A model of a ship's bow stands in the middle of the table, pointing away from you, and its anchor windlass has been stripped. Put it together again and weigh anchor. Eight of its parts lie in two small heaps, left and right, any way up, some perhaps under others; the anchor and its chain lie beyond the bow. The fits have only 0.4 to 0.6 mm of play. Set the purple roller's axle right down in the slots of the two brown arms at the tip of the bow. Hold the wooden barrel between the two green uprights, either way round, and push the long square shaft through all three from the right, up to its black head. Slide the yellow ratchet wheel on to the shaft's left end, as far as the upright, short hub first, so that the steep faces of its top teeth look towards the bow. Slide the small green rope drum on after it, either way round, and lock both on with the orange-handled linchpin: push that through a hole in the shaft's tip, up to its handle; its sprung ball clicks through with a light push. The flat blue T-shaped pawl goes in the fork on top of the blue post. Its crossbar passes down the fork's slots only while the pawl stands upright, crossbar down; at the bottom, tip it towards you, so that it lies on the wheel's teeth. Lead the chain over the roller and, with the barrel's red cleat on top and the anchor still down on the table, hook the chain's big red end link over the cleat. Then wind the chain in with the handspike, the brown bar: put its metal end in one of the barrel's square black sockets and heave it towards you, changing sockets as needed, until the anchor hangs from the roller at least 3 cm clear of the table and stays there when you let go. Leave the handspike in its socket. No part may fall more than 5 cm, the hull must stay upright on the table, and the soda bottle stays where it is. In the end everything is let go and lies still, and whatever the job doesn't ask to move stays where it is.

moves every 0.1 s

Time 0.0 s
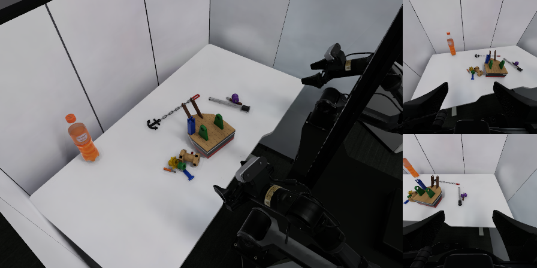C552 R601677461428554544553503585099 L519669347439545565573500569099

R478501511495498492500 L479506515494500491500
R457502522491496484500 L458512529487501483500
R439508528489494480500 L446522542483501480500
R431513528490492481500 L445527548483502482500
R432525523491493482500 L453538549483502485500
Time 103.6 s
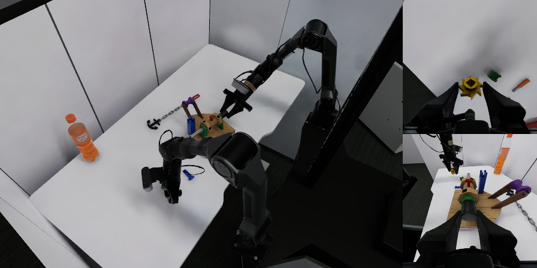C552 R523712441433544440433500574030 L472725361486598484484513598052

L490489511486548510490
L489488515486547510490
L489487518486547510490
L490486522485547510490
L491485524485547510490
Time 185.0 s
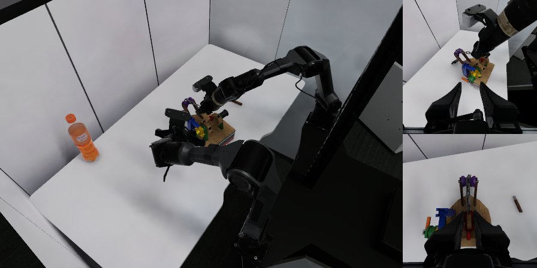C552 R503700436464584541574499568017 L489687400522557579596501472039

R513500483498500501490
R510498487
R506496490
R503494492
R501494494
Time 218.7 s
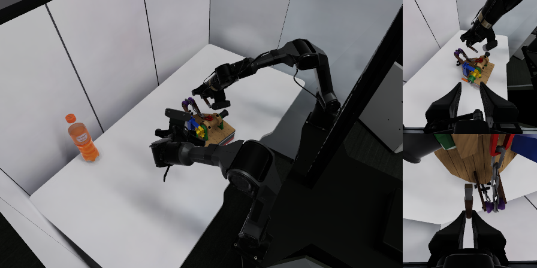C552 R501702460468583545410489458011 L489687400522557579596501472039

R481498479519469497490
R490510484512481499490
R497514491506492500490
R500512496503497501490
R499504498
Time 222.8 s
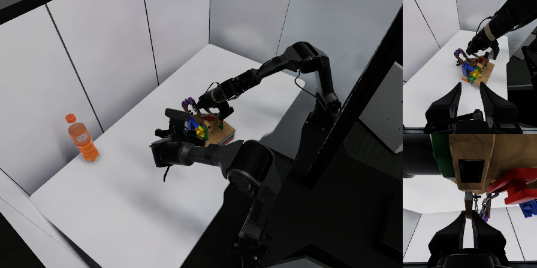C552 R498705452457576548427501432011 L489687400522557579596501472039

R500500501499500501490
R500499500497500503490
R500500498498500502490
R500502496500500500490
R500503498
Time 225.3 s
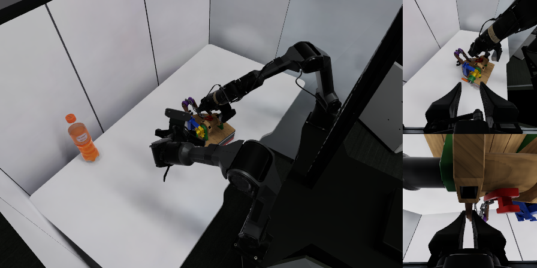C552 R500706449457577547427501432011 L489687400522557579596501472039

R501498499
R501498499
R501498499
R501498500
hold
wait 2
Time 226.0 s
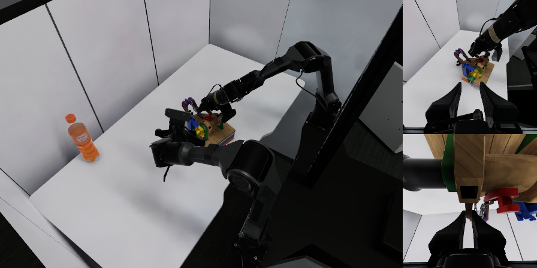C552 R500706449456577547427500432011 L489687400522557579596501472039

R500499500500500500514
R500499500500500500514
R500500500500500500510
hold
R500502500
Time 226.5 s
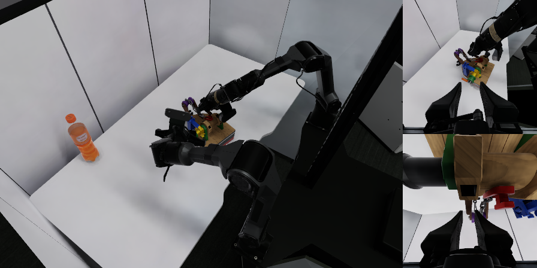C552 R500705449456576547427500432023 L489687400522557579596501472039

R500502500
R500502500
hold
R506485495498505502500
R511469490496510504500
R508458495490522511500
R502453502484532518500
R499459508480537522500
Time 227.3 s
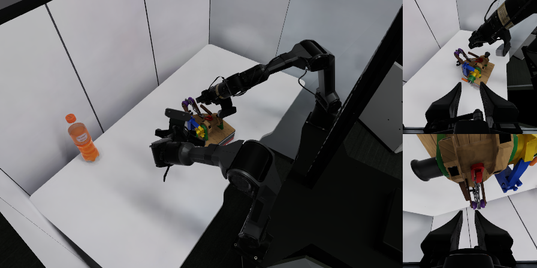C552 R502693448457575550415484450023 L489687400522557579596501472039

R498466509479539522500
R499472509478539522500
R499476509477539522500
R499483507476539521500
R499487506476539521500
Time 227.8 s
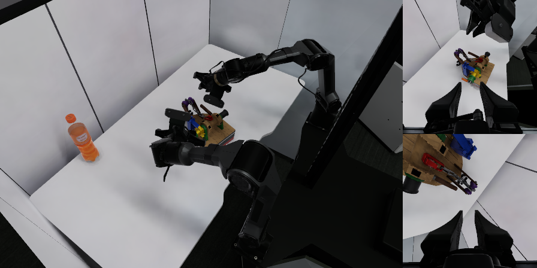C552 R501682450459576550414450507023 L489687400522557579596501472039

R497493504475538521500
R495497503474538522500
R494500502474538522500
R493501502474538521500
R494504502474538520500
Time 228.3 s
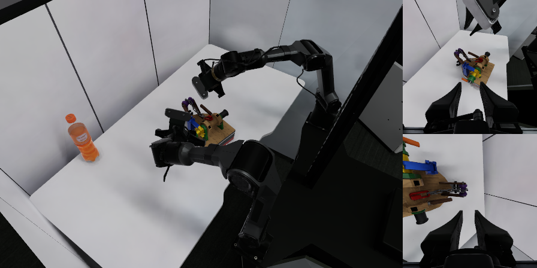C552 R500681450461580545449440562023 L489687400522557579596501472039

R494505502474538520500
R496508503474540519500
R496510503474540518500
R498516503475541516500
R500521503476542514500
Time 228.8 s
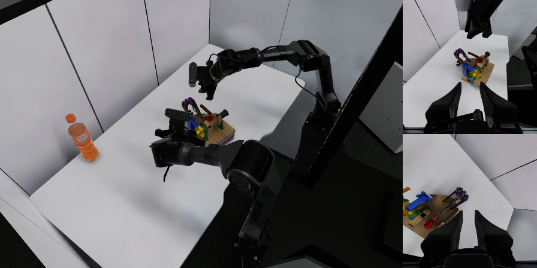C552 R500685450464584540506459591023 L489687400522557579596501472039

R500528502476542513500
R500534501476542512500
R500545500476542512500
R499553498476542512500
R496554500481533509500
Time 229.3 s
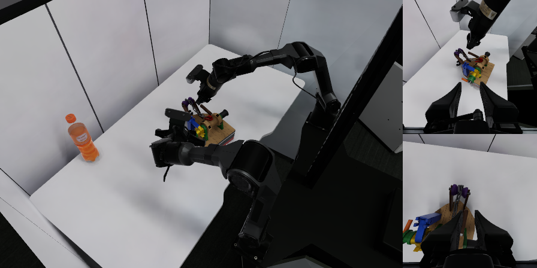C552 R501700449471590534561490578023 L489687400522557579596501472039

R493551503486524507500
R492537505492513504500
R492524506495507503500
R494512504497503502500
R496506503
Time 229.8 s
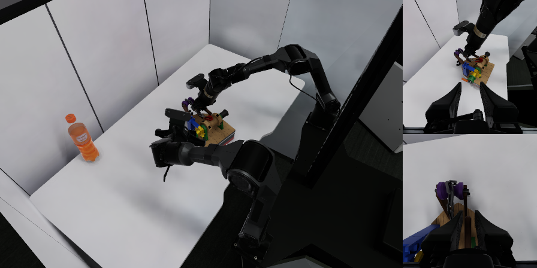C552 R499712451472591531573499568023 L489687400522557579596501472039

R498504501
R499504501
R499504501
R499503501
R499502501
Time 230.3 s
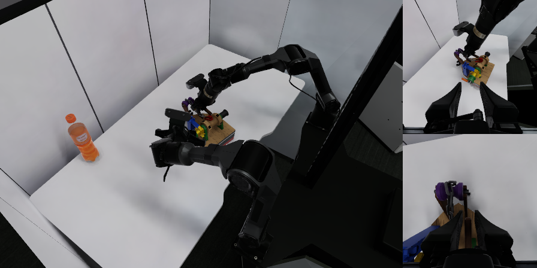C552 R499712451472591530573500568023 L489687400522557579596501472039

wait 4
R501497498
R501494496
R501495497
R501495498
R501495498
R501495498
R501495499
R500495498
R500495498
R500496498
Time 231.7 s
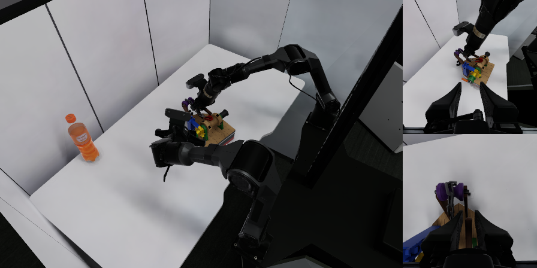C552 R499712451472591530574500568023 L489687400522557579596501472039

R500497499
R500498500
hold
hold
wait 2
R500500500500500500495
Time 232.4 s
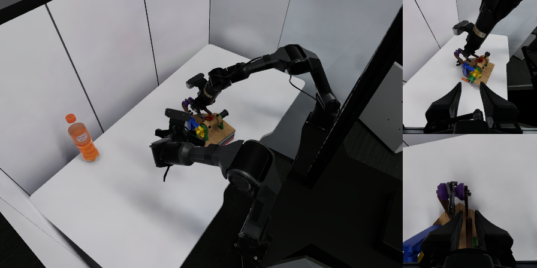C552 R499712450472591530574501568022 L489687400522557579596501472039

R500500500500500500495
R500500500500500500495
R500500500500500500495
R500500500500500500495
R500500500500500500495
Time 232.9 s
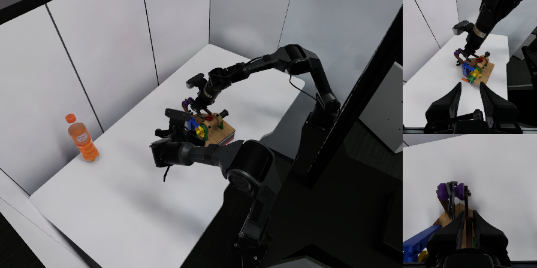C552 R499712450472591530574501568014 L489687400522557579596501472039

R500500500500500500495
R500500500500500500495
hold
hold
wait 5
R502490499501500500500
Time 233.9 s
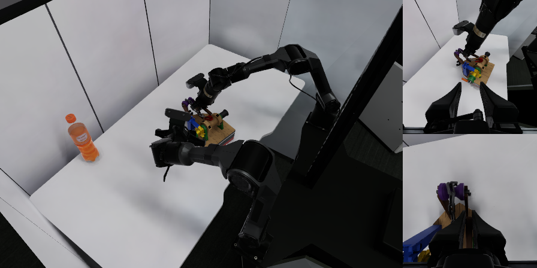C552 R499711450472591530574501568011 L489687400522557579596501472039

R504479498502500501500
R507472495503500502500
R509467491504500503500
R512468487505500504500
R514471485505500504500
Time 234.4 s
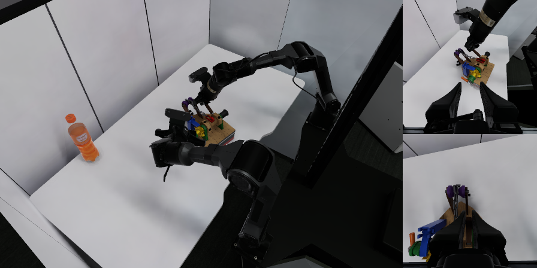C552 R501701448468589533574501567011 L489687400522557579596501472039

R517476483505500503500
R519480481505500503500
R521485480505500503500
R522488478505500503500
R524492475505500502500
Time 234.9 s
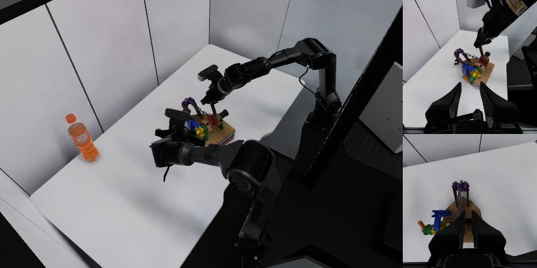C552 R508693441463584539574502568011 L489687400522557579596501472039

R525496475505500502500
R525501474505500502500
R525506474504500502500
R524510476505500502500
R524514476505500502500
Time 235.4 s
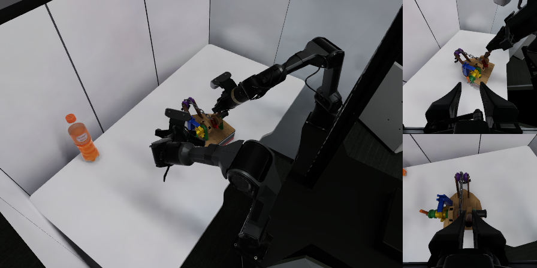C552 R516692431458580543574502568011 L489687400522557579596501472039

R522518477505500502500
R521522478505500503500
R519525480505500503500
R518528482505500503500
R514529485505499502500
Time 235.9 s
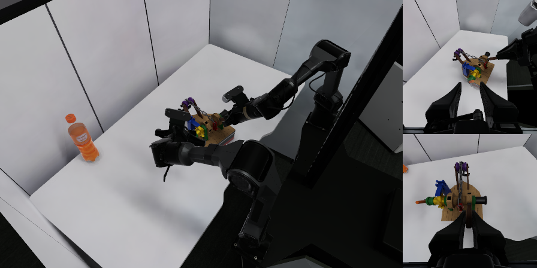C552 R524698423454575548574502567011 L489687400522557579596501472039

R512531487505499502500
R508528490504499501500
R506523493
R504516496
R501511499
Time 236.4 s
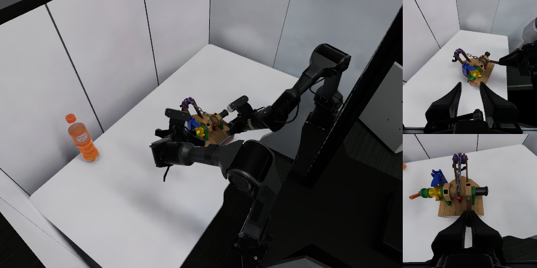C552 R527704420453572550575502566007 L489687400522557579596501472039

R500509500
R500509500502498499500
R500508500502498499500
R500508500502498499500
R499507500
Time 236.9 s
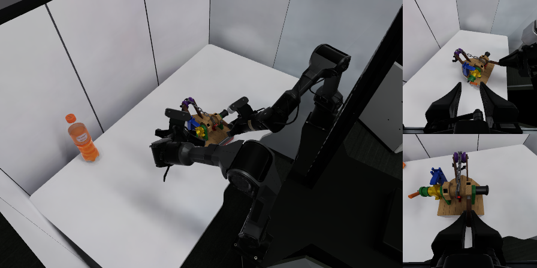C552 R527705420453572550574502567007 L489687400522557579596501472039

R499505500
R500502501
hold
hold
hold
hold
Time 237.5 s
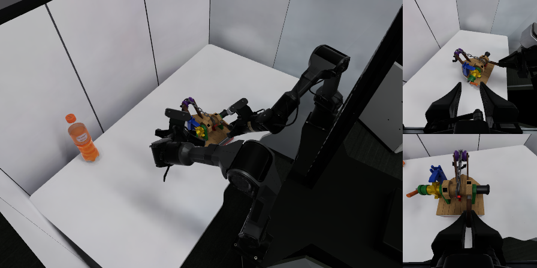C552 R527706420453572551573501568007 L489687400522557579596501472039

R500499500500500500516
R500499500500500500516
R500499500500500500509
hold
hold
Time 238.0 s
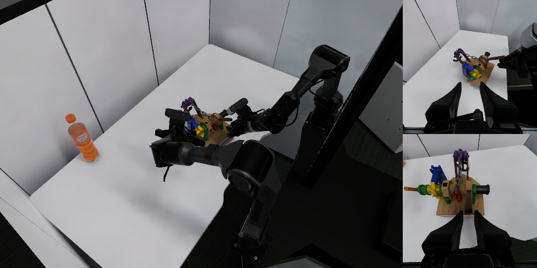C552 R527706420453572551573501568021 L489687400522557579596501472039

hold
hold
hold
R501504499498500498500
R503509497496500496500
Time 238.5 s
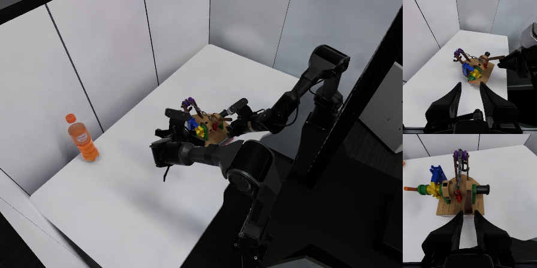C552 R527707419453572550573501568021 L489688400522557579596501472039

R504512496495500495500
R505513495495500495500
R504511497496500496500
R503509498497500496500
R502507499498500497500
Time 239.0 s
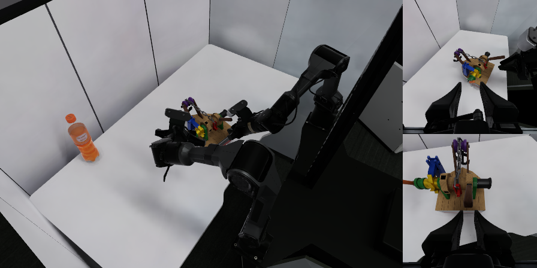C552 R529709418456577547573501568021 L489688400522557579596501472039

R501506500
R501505500
R501504500
R501504500
R501503500
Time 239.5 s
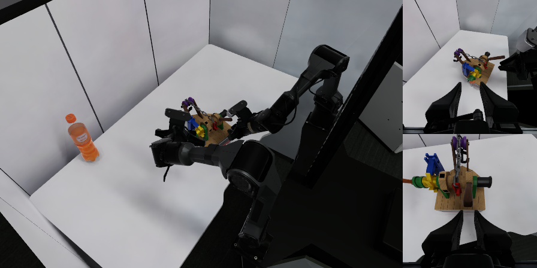C552 R529710418456577546573501568021 L489688400522557579596501472039

R501503500
hold
hold
hold
hold
R498494502
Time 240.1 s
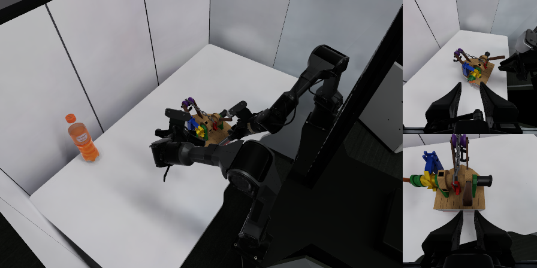C552 R529711418457578546573500568021 L489688400522557579596501472039

R497487505
R495482506
R494477506
R494474506
R495473507
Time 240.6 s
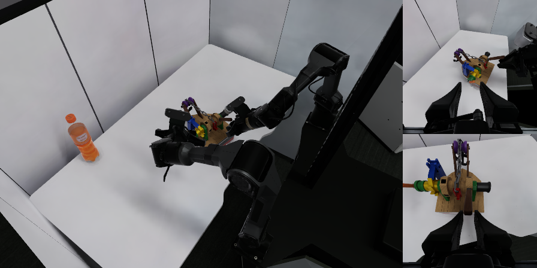C552 R527706420458578545572499569021 L489688400522557579596501472039

R495475507
R496477506
R497481505
R498484504
R499487503
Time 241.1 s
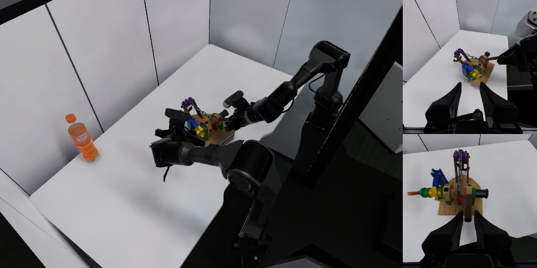C552 R526702421458578546572499569021 L489688400522557579596501472039

R499489502
R500490501
R500491501
R500491501
R500491501
R499492501
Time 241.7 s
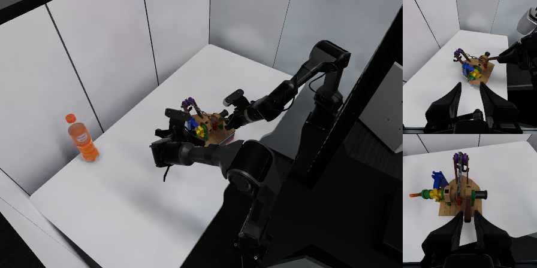C552 R526700422457578546573500568021 L489688400522557579596501472039

R500495500
R500498500
hold
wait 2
R500500500500500500495
R500500500500500500495
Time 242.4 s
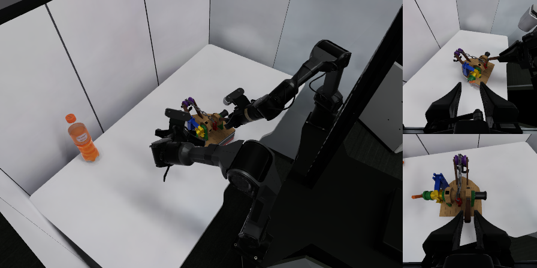C552 R526699422457578546573500568019 L489688400522557579596501472039

R500500500500500500495
R500500500500500500495
R500500500500500500495
R500500500500500500495
R500500500500500500495
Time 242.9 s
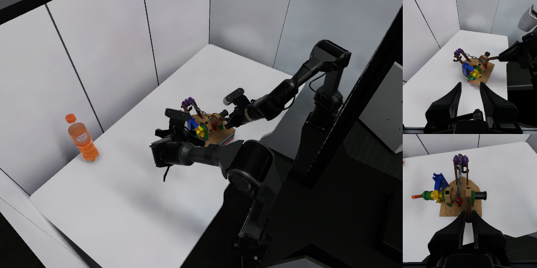C552 R526699422457578546573500568012 L489688400522557579596501472039

hold
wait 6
R501508496
R503516492499500501500
R503520492
R504525492
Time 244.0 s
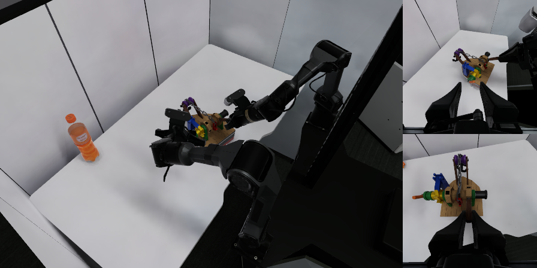C552 R526700421456577546574502567011 L489688400522557579596501472039

R504524493
R505524493501498497500
R505522494500498496500
R505520494500498496500
R506520494500498496500
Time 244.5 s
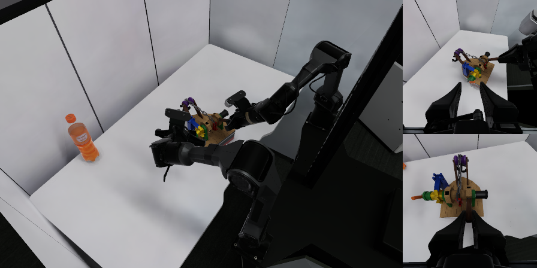C552 R526701421455576547574503567011 L489688400522557579596501472039

R506520494500498496500
R505520494500498496500
R504517495499499496507
R502512498
R501508499
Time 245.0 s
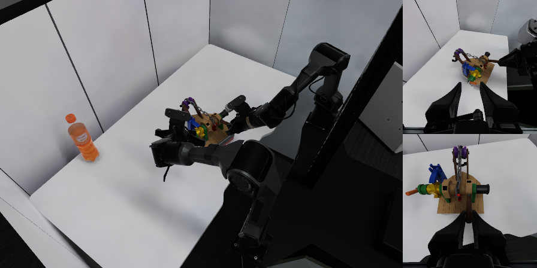C552 R527706419457577546573500568012 L489688400522557579596501472039

R501504500
R500499501
R499497501
R499496501
R498496501
R498497500
R498497500
R498497500
R498497500
R499497500
R499497500
R499498500
R499498500
R499498500
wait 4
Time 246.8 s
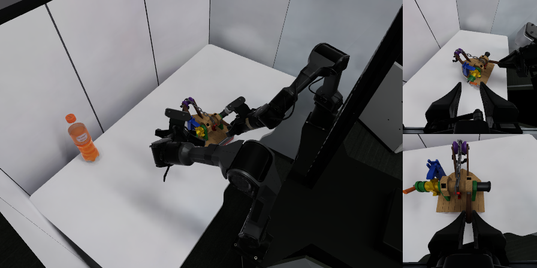C552 R527707419457578545573501568012 L489688400522557579596501472039

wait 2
R499493503496500496500
R498487505491500492500
R496484507488499488500
R496483508487498486500
R496485508488498487500
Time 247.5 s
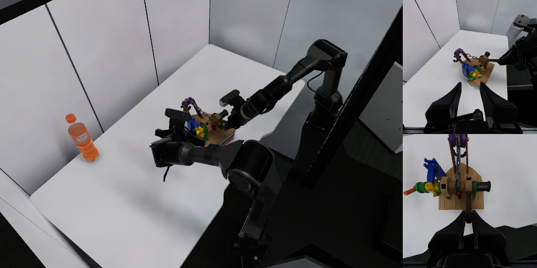C552 R527703420469589533574501567012 L489688400522557579596501472039

R495486508490498489500
R496489508493498493500
R497492506496498495500
R498496505498499497500
R499498504
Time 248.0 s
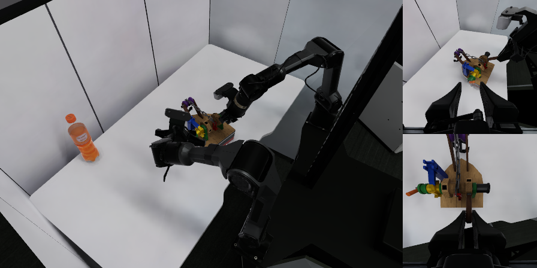C552 R525699421477594523574502567012 L489688400522557579596501472039

R499499503
R499500503
R499500503
R499500502
R500500502
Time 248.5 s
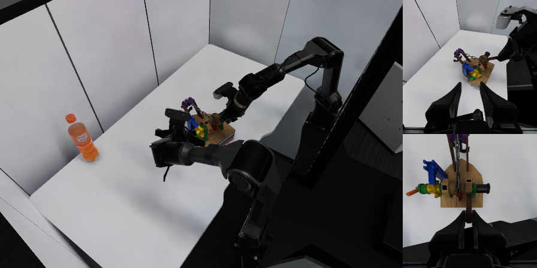C552 R525699421477595523573501568012 L489688400522557579596501472039

hold
hold
hold
R500500501501500500519
R500500501501500500519
R500501500501500500511
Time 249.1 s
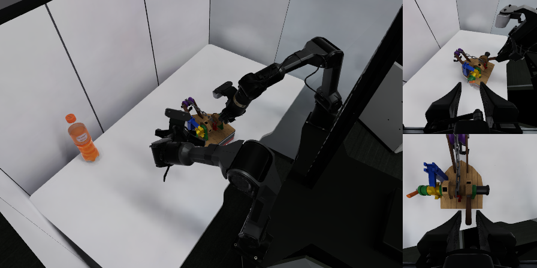C552 R525699422477594524574501568028 L489688400522557579596501472039

R501502499
R502501498
R502501498
R502502499
R501501499
R502494497508500507500
R503486495516500515500
R504476496521500520500
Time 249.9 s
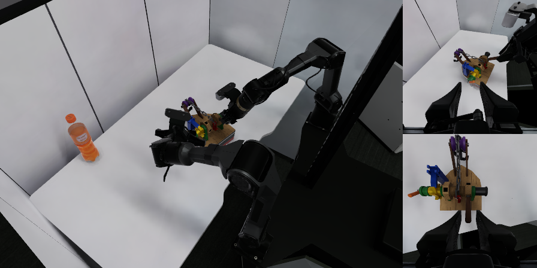C552 R525697421469589534573499568029 L489688400522557579596501472039

R503467498521500522500
R502470501516501518500
R502476503512502513500
R502486503506501507500
R502492502503501503500
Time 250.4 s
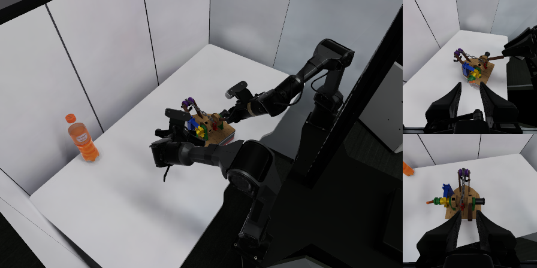C552 R525689421453573549573501569029 L489688400522557579596501472039

R503496502
R504497502
R504497502
R504497502
R503497501
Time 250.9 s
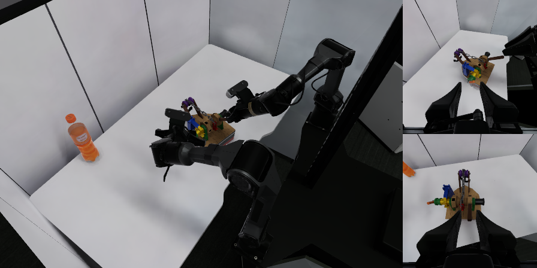C552 R525688421452573549573501569029 L489688400522557579596501472039

R502498501
R502499501
R502500502
R501500502
hold
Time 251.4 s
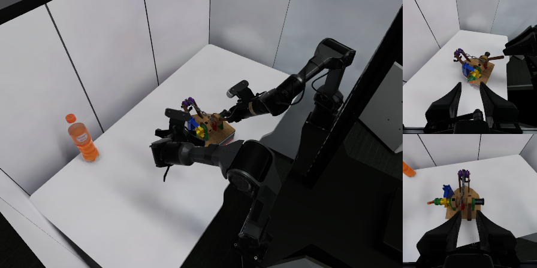C552 R526688421452573549573502569029 L489688400522557579596501472039

hold
hold
hold
hold
hold
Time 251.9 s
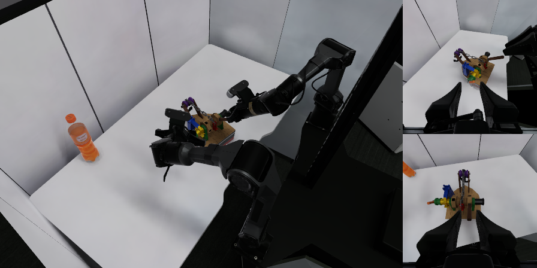C552 R526688421452573549573502569029 L489688400522557579596501472039

hold
hold
hold
hold
